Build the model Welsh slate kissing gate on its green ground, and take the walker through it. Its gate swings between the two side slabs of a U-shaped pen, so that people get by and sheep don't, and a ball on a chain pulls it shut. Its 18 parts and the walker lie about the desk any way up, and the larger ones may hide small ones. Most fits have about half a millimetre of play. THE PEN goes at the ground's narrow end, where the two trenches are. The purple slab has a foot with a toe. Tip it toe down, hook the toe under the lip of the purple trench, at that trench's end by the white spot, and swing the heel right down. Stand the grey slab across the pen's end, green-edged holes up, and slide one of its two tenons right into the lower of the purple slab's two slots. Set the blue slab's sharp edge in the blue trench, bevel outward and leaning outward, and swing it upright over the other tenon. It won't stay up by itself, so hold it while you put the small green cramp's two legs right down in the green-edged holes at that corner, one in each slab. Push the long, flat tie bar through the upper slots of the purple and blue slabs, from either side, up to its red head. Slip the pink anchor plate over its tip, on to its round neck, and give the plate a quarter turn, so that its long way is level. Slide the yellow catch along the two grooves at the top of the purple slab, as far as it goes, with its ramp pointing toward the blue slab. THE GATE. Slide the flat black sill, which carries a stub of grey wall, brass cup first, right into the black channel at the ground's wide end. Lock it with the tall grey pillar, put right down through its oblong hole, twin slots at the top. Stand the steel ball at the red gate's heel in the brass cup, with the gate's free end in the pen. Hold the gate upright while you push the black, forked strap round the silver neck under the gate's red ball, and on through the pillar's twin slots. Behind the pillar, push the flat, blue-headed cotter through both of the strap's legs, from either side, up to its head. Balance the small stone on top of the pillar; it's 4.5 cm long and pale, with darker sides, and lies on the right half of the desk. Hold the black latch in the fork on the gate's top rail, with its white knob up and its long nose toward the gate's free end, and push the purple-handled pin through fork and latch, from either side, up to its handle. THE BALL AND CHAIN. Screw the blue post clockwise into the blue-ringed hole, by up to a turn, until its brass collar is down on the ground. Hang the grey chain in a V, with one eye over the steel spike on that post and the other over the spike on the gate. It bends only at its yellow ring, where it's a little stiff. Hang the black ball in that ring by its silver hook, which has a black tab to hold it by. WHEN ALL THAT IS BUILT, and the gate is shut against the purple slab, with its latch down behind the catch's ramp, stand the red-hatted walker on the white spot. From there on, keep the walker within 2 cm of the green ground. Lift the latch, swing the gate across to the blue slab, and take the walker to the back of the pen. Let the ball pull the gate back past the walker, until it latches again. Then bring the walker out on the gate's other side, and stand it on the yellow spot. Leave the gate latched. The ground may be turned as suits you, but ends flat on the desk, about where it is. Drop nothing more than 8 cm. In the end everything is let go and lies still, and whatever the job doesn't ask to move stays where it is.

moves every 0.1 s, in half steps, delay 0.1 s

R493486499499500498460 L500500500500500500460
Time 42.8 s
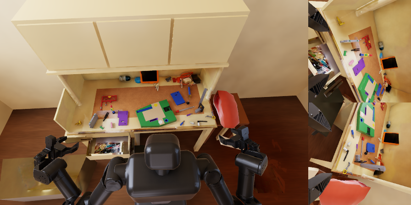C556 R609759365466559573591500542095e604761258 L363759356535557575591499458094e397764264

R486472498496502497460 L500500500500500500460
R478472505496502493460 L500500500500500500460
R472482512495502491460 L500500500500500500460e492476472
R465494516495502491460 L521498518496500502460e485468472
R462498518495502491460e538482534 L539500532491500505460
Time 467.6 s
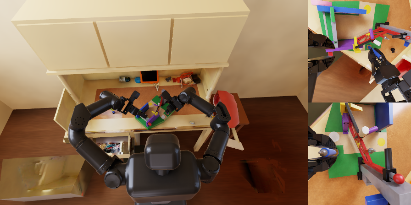C556 R522792426478594526573498568017e591721365 L479771403565576500554454430016e398686343

R501502502498538501490
R500502500499538503490
R500500500501538502490
R500500500500540500490
R500502500500542500490
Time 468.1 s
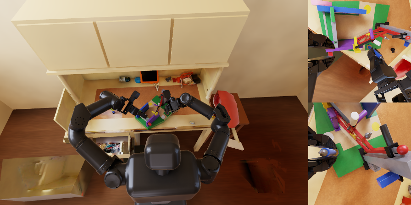C556 R522792427489594532594499535017e592725363 L479771403565576500554454430016e398686343

R500502500500544500490
R500500500501546502490e500502500
R500500500501544502490e497494504
R500500500500540500490
R500500500500540500490
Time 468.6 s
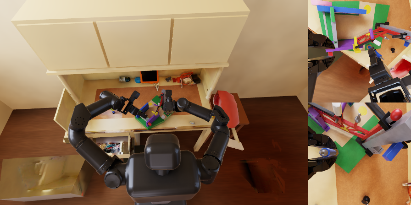C556 R522792427502594534600499495017e592727363 L479771403565576500554454430016e398686343

R500500500500542500490
R500500500500544500490e480486513
R500500500500546500490e474476516
R500500500500550500490
R500500500500556500490
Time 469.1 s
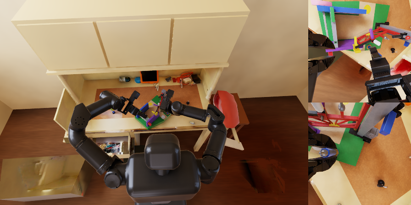C556 R522792427515594530590499456017e586726366 L479771403565576500554454430016e398686343

R500502500500560500490e446470522
R500502500500562500490
R501500502501552497490
R501500502501542497490e448472513
R502500504499522498490
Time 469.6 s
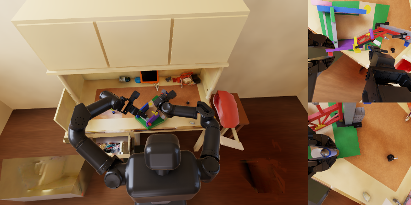C556 R522792426527594519557500418016e574722370 L479771403565576500554454430016e398686343

R504500503
hold
hold
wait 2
R501500502502500499521
R501500502502500499521
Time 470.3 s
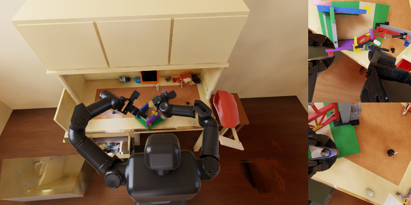C556 R522792426529594517553499415017e571720371 L479771403565576500554454430016e398686343

R501500502500500500519
R498498501501500502508
hold
hold
hold
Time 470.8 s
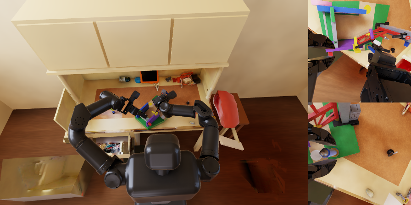C556 R522792427529594517552499415036e572720371 L479771403565576500554454430016e398686343

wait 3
R504500503500480500500
R505500504500460500500
R506498503500448500500
R503498501500442500500e553466488
R504498498500444500500e546464489
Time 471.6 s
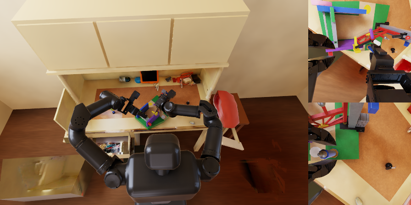C556 R522792427523594524571500430036e578719370 L479771403565576500554454430016e398686343

R504496500501448497500
R504498500501452497500
R504498500500454500500
R504498500500458500500
R505498502500462500500
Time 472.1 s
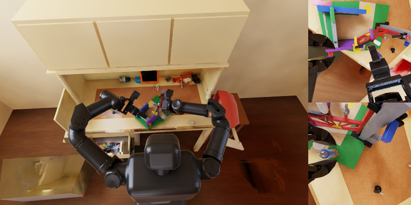C556 R522792427508594533597501474036e588712367 L479771403565576500554454430016e398686343

R504500503501462497500
R506498503501464497500
R503498501500464500500
R506498503500466500500
R506500503499462498500
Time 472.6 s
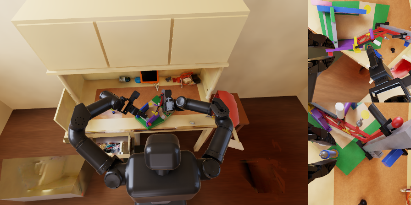C556 R521792427496594534600501509036e591708365 L479771403565576500554454430016e398686343

R506500503501458497500
R505498504502462499500
R503500501500464500500
R504500503499466498500
R503498501499470498500
